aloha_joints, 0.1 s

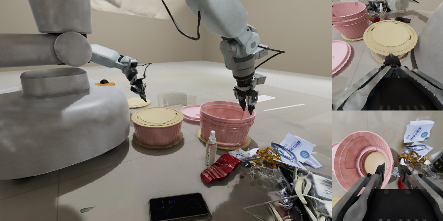R joints -25 26 -32 69 93 -31 6, 522 -501 187, 46 5 -89, -17 -97 -15, 33. L joints 55 -66 6 -80 8 -2 57, 297 -53 149, -3 -82 -58, -100 4 -1, 0. Camera -122 -864 445, 52 77 -36, 83 -56 0
[0.959, -1.144, 0.107, -1.404, 0.133, -0.039, 0.986, 0.00, -0.445, 0.446, -0.552, 1.206, 1.630, -0.541, 0.110, 0.35]

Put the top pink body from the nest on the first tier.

[0.959, -1.144, 0.107, -1.403, 0.133, -0.039, 0.986, 0.00, -0.442, 0.495, -0.567, 1.133, 1.597, -0.522, 0.073, 0.35]
